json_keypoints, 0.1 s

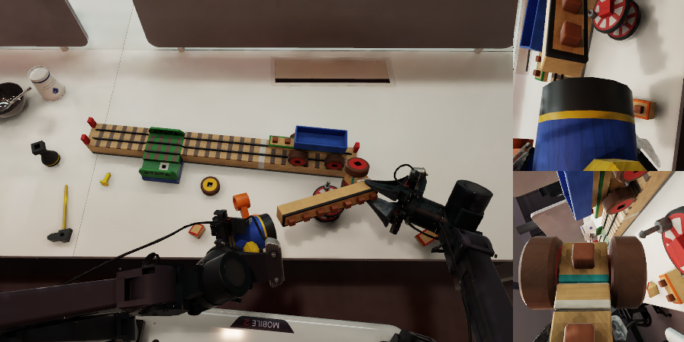R 321 -210 188, 48 84 -25, -42 -3 -91, 31. L 186 38 229, 66 -38 -64, -73 -17 -66, 64. Camera 15 5 878, 43 4 -90, 8 -100 0
{"right": {"points": [263.4, -311.0, 217.6, 331.5, -209.2, 211.0, 310.1, -210.8, 164.4]}, "left": {"points": [106.5, 83.6, 306.3, 155.4, 30.6, 201.5, 217.1, 45.0, 256.9]}}

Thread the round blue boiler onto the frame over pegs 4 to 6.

{"right": {"points": [263.5, -311.1, 217.5, 325.1, -209.8, 196.7, 316.8, -210.4, 178.6]}, "left": {"points": [111.1, 78.1, 314.4, 181.5, 29.5, 227.5, 211.5, 37.9, 258.0]}}
